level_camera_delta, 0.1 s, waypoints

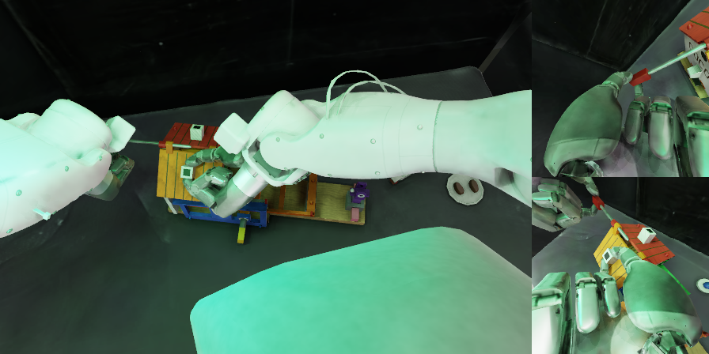R -130 620 294, -89 27 37, 20 -50 84, 18, tips -44 -81 196, -43 -108 197, -25 -78 97, -5 -81 92, 14 -86 82. L -276 606 351, 11 50 86, -3 87 -50, 13, tips -43 83 192, -43 105 193, -27 76 99, -5 78 94, 13 84 84. Camera 799, 0 91 42, 100 0 0

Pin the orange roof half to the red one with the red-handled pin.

R500500500500500500484t500500500i500500500m500500500 L513499498500500500487t500500500l500500500
